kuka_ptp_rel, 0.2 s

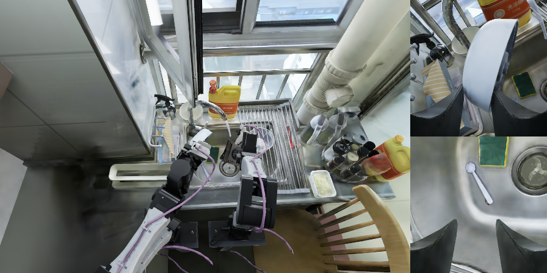R joints -10 85 38 -10 -24 11, 312 -115 32, 57 31 -76, -11 -89 -45, 45. L joints -32 37 31 -3 -14 20, 273 32 235, 95 -29 -15, -32 -87 -37, 29. Camera -114 -4 982, 50 -2 -87, -4 -100 0

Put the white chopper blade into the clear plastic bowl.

R: PTP_REL {A1 2.57, A2 5.98, A3 -0.36, A4 5.18, A5 4.53, A6 -1.98}
R: GRIP(44.1)
L: PTP_REL {A1 1.02, A2 -0.53, A3 0.32, A4 -0.82, A5 1.67, A6 4.84}
L: GRIP(18.5)
